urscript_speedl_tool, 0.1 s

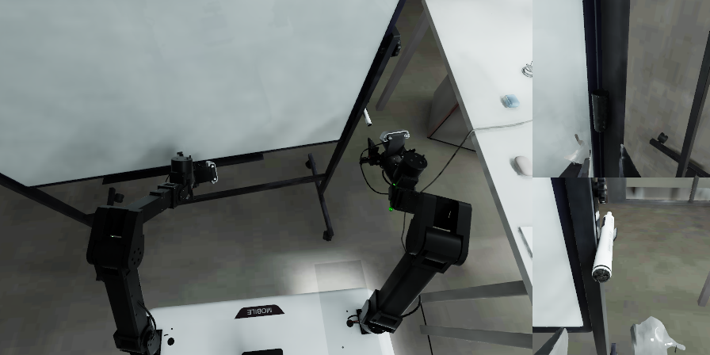R 347 767 508, -18 22 96, 98 1 19, 37. L -293 892 467, -14 72 68, 13 70 -71, 20. Camera 865, -1 90 44, 100 2 0

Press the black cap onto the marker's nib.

speedl(in_tool([0.003, 0.004, 0.003, 0.00, 0.00, 0.00]), a=5) # right
rq_move(148) # right
speedl(in_tool([0.000, 0.000, 0.000, 0.00, 0.00, 0.00]), a=5) # left
rq_move(198) # left
